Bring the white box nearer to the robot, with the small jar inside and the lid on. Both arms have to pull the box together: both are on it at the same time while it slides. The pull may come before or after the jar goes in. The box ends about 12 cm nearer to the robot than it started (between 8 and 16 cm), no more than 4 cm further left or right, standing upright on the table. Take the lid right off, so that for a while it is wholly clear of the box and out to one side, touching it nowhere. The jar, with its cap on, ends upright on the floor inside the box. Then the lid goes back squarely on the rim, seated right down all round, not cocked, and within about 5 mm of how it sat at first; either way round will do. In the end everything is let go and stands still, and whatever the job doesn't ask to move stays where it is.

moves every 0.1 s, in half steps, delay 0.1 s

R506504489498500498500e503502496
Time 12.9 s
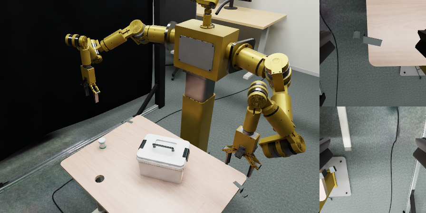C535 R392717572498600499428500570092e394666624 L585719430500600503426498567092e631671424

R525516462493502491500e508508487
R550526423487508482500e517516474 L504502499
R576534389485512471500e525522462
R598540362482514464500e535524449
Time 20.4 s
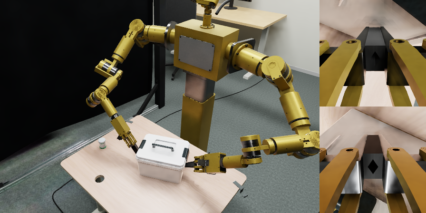C535 R474739475555569453515548587000e432678587 L533739458444565552508441581000e651669426

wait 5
R508498503 L501500506
R511498508 L505500509
R516500515 L514502515
R521500522 L519502519
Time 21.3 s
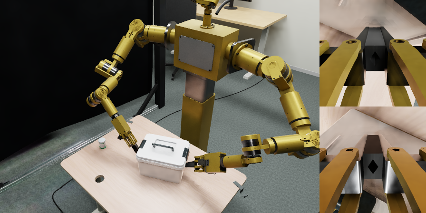C535 R475739476555569452516547587000e432679588 L534739459444565552508442581000e653669427

R522502524 L521502522
R523502522 L521500522
R523502522 L521500522
R523500522 L521502522
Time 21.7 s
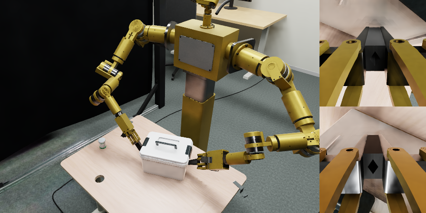C535 R479739481555569452516547587000e431683592 L539739464444565552508442581000e657668427

R512500514 L512502512
R512500512 L512502512
R517500517 L515500519
R521502522 L521500522
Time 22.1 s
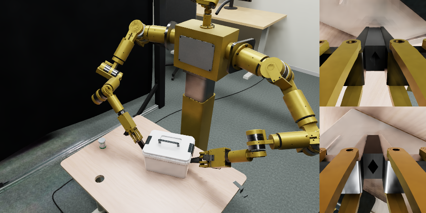C535 R482739484555569452516547587000e431686595 L541740468444565552507442581000e661666428

R523500522 L521502522
R523500522 L521502522
R520502524 L521502522
R512500514 L512502512
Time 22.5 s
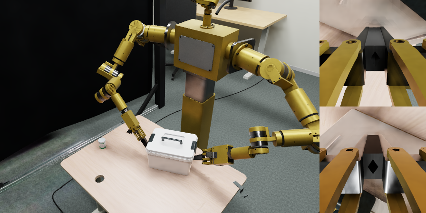C535 R486739488555569452516548587000e430689599 L546740472445565552508442581000e665664429

R512500512 L512500512
R519500519 L517500517
R523502522 L521502522
R521502522 L521502522
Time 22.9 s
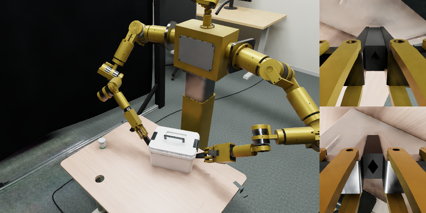C535 R489739491555569452516548587000e430691602 L549740475444565552507442581000e668663429

R521500522 L521500522
R520500524 L521500522
R517500519 L515500517
R512502512 L512502512
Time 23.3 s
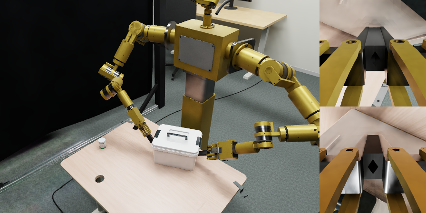C535 R493739496555569452516548587000e430693605 L552740480445565552507442581000e671660430

R496500510 L518502503
R485500508 L523500498e521496510
R468488509499492508500 L534488492496504489500e508490499
R459476513495484515500 L544478491491510480500
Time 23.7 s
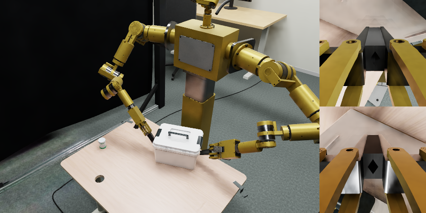C535 R492739499556570455511547587000e428691605 L558739481448567553506441581000e672659430

R446464509492480521500 L531452483486514477500
R441462510492478523500 L525436482482514473500
R434454507492478523525 L503416484480516476525
R428450508492476523525 L491404490482518477525
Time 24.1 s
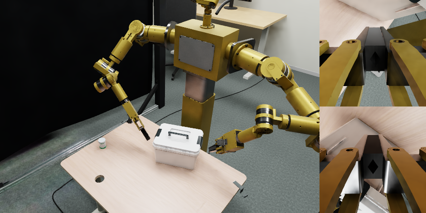C535 R480730502551576460488553584005e420683602 L567728478471582548501450586005e659657425

R422448507492476523540 L472396497483520479540
R422448507492478525540 L457396501481520479540
R435450503492480523539 L450410508483518481540e305450487
R445456503493482519522 L445422511485518481522e324440509
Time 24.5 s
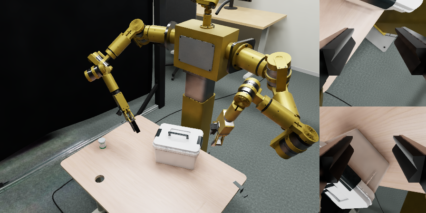C535 R466720504544582464464553577064e414673598 L563709478494591540503460591064e628653419

R470474499496490510508 L465456512493512491508
R490490498 L483484507
hold
hold
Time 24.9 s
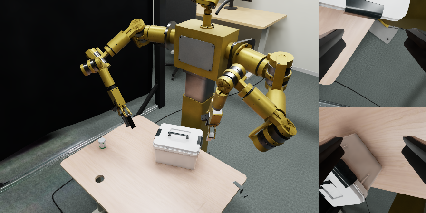C535 R461717504542584465458552574071e411668597 L559704479500593538506462592071e609646420

hold
L491500505498502500500e488492502
L468496521496508499500e458474509
L441490539492514501500e422446519
L421488545483518503500e399420534
L411488544475520504500e388398550
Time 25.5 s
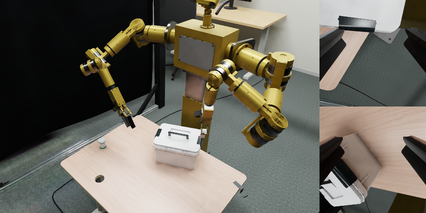C535 R461717504542584465458552574071e411668597 L548703486503595532514468594071e598637424

L409490533469520505500e389384568
L412490518464518506500e405382579
L418490502464512506500e425392583
L434490493470508507500e450414571
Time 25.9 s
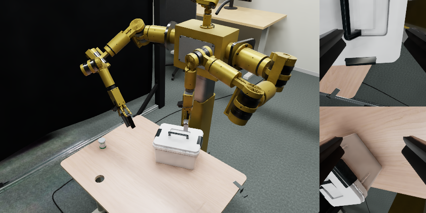C535 R461717504542584465458552574071e411668597 L530701491502600509525491596071e579617437

L459492491481504505500e474446546
L485496495491502503500e491480519
hold
hold
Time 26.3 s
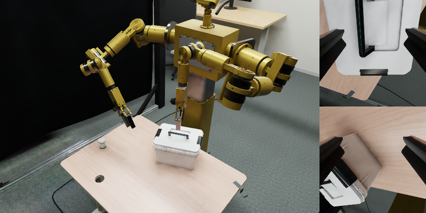C535 R461717504542584465458552574071e411668597 L525701490500600500527500596071e574608444

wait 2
R496506499497498504500e502504502
R484518499494492513500e505514505
R469532503488484524500e509524508
R455540503484480534500e512534514
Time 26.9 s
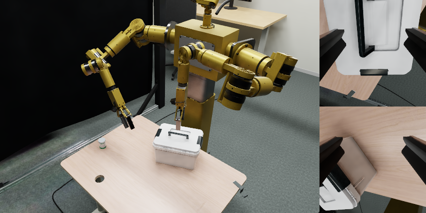C535 R458721504536586463448551568071e412671598 L525701490500600500527500596071e574608444

R440546504483476540500e517542517
R428544504484474546500e521548522
R418540506486476548500e522548524
R413530510488478549500e522548528
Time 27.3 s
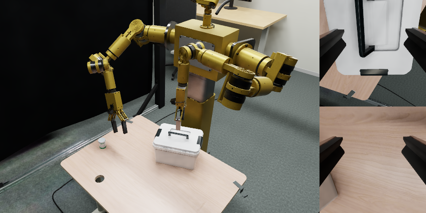C535 R441729505512589457420534549071e416680602 L525701490500600500527500596071e574608444

R410522517492482547500e523546530
R415514520495486544500e522542528
R427506522496490536500e518534525
R444504521500492526500e515526521
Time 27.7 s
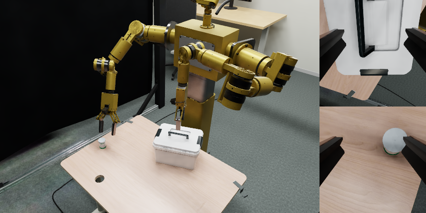C535 R422732509487587452408507537071e420687607 L525701490500600500527500596071e574608444

R467504513502496514500e508514512
R491502505e503506505
hold
hold
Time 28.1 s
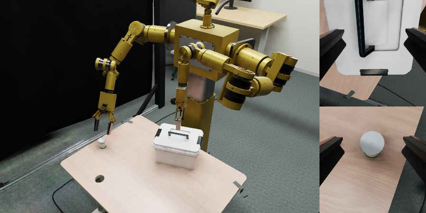C535 R418732510482586453407501536071e421690609 L525701490500600500527500596071e574608444

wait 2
R499510496 L500508498
R497522493 L498514498
R499528496 L498518500
R501526496 L500516498
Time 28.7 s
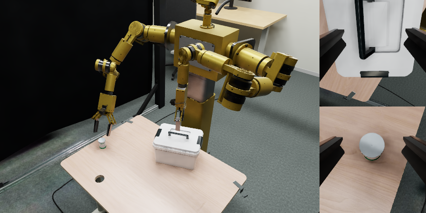C535 R417735509482586452407501536071e422691610 L524703490500600500528500596071e574609444

R499526496 L500516498
R499528494 L498518498
R499528494 L500518498
R499528494 L500518498
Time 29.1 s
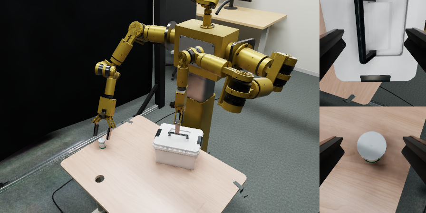C535 R416741507482586452407501536071e423693611 L524706489500600500528500596071e573611444

R498520498e495500507 L500514500
R500520498e495500507 L502514500
R496526497 L500518500
R499528496 L500520500
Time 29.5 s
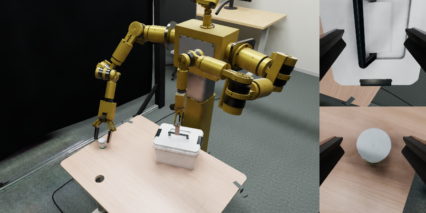C535 R416745506482586452407501536071e424693612 L523710489500600500528500596071e573613443

R499522496500500500494 L502516500500498498484
R498516498500500500494 L502512500500498498484
R500508500500500500460 L500506500500500500460
R502502502500500500460 L500500500500500500460
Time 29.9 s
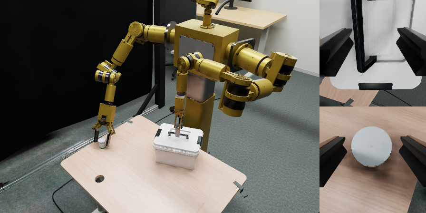C535 R416749505482586452407501536053e424694613 L524712489500600500527500596043e573614443

R500500500500500500460 L500500500500500500460
R500502500500500500461 L500500500500500500477
R500500500500500500461 L502500500500500500494
R500500500500500500461 L500500500500500500494
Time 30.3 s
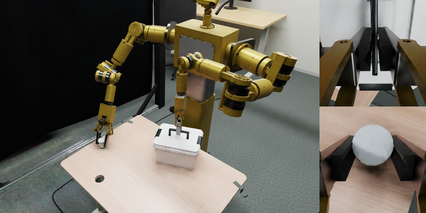C535 R416749505482586452407501536039e425694613 L524712489500600500527500596007e573614443

L500500500500500500494
R500488500 L500488500
R500474500 L500474500
R500462498 L500462498
R503454496 L500454498
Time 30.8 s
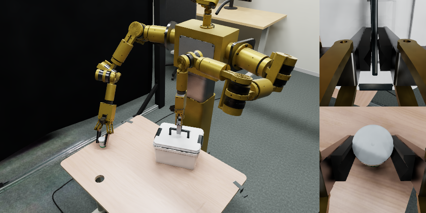C535 R417745506482586453407500536039e424693611 L524708489501600500527500596007e574612443

R519448493 L509450483
R536444490500498500490 L518448468
R564444482498494500490 L531446448
R583442480498492500490 L544444434
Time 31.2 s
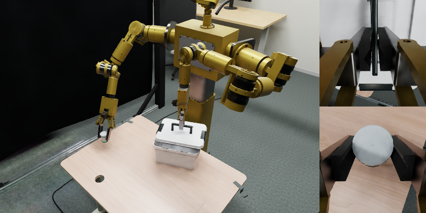C535 R424734505483586453406500535039e426689604 L529697483501600500527500596007e580607439

R591442479498490500490 L547444427
R591440477498492500490 L545446426
R591442477498492500490 L547446427
R593440477498490500490e534464443 L547444427
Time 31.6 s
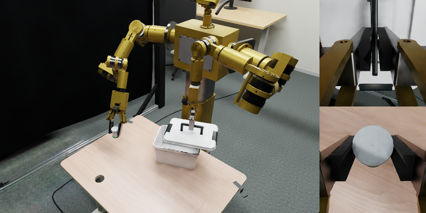C535 R442723502486586452404501529039e433685593 L539686467501600500527500596007e593603431

R593442479498492500490e536460443 L545444428
R591440479498492502490 L546446431
R593442479498490500490 L547446429
R593440479498490500490 L547446429
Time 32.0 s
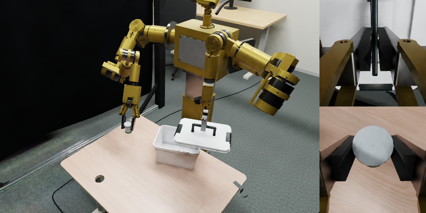C535 R461712498488586451403501524039e442677582 L550675452501600499528500596007e606601425

R592442481498492500490 L547446429
R595442480498492500490 L548446431
R594442482500492500490 L548446431
R594440482500492500490 L546446431
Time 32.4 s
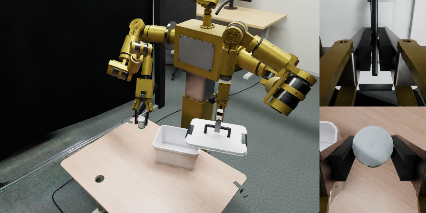C535 R480701495491586450402500519039e453668573 L561663437501600500528500596007e616600423

R582448483498492500490e540444470 L538454442
R569458487498492500490e526450478 L532462453
R542468491 L522472465
R532476493 L514480476
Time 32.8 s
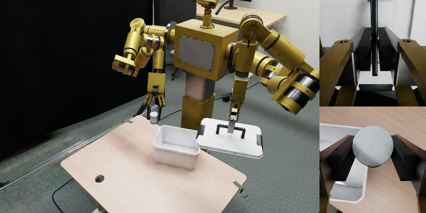C535 R494692492493586450401501515039e461659568 L568655427500600500527500596007e621598422

R517490497 L508490489
R506496499e494492497 L503498496
Re490494498
hold
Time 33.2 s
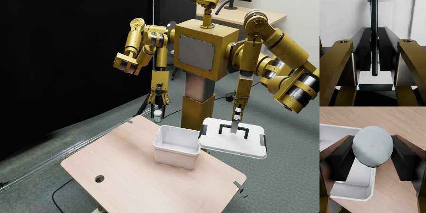C535 R496690492493586449401501514039e463656567 L569654425500600500527500596007e622598422

hold
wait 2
R507512495e500504502
R523542482e507514505
R543580471502500498490e517526509
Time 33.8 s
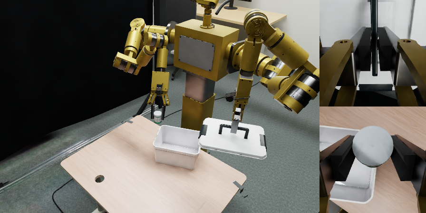C535 R498694489493586449401501515039e464658567 L569654425500600500527500596007e622598422

R558616467e526532513
R564642470e530538515
R563652478e533536518
R557650489e533534518
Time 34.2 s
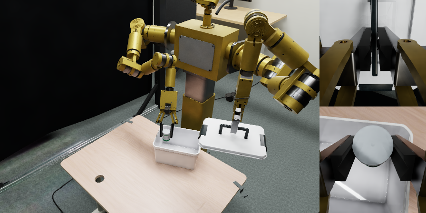C535 R511721481494586449401502515039e469664570 L569654425500600500527500596007e622598422

R547634498502498502490e532530518
R536606502e524522514
R521564506e515512509
R510524504e503506505
